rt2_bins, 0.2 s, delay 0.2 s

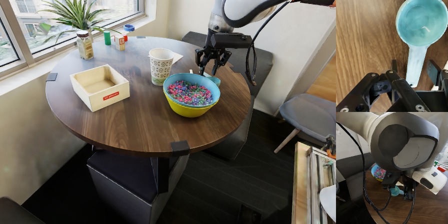R 579 -143 28, 1 0 -100, 73 68 1, 49. Camera 413 519 393, 32 -67 -67, -85 -51 10

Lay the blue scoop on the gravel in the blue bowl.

0 128 128 128 128 128 128 230
